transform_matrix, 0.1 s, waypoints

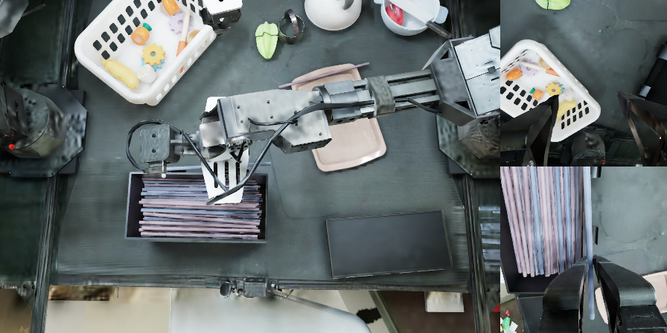R -114 53 199, -1 16 -99, 100 4 0, 4. L 116 65 280, 1 0 -100, -96 -27 -1, 62. Camera -250 -8 838, 21 3 -98, 1 -100 -3
right matrix: -0.040 0.999 -0.008 -0.114 0.986 0.040 0.163 0.053 0.164 -0.001 -0.987 0.199; gripper: 0.004
left matrix: 0.268 -0.963 0.006 0.116 -0.963 -0.268 0.002 0.065 -0.001 -0.006 -1.000 0.280; gripper: 0.062

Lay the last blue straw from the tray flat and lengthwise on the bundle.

right matrix: -0.069 0.998 -0.008 -0.131 0.983 0.070 0.169 0.063 0.169 0.004 -0.986 0.197; gripper: 0.000
left matrix: 0.269 -0.963 0.005 0.116 -0.963 -0.269 0.002 0.064 -0.001 -0.006 -1.000 0.280; gripper: 0.061
